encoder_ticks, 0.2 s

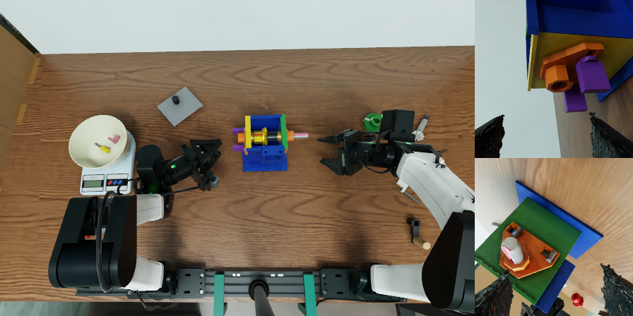R joints -6 93 51 -26 -44 68, 339 -173 105, 35 66 -66, -79 -17 -59, 58. L joints 1 98 23 55 56 102, 338 118 119, 55 -81 -20, -18 12 -98, 49. Camera 68 33 799, 34 4 -94, 0 -100 -4
1980,3104,2625,1750,1545,2822,58,2058,3162,2304,2677,2686,3212,49

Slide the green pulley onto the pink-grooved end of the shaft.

1987,3123,2713,1657,1858,2770,60,2147,2990,2343,2382,2596,3109,50
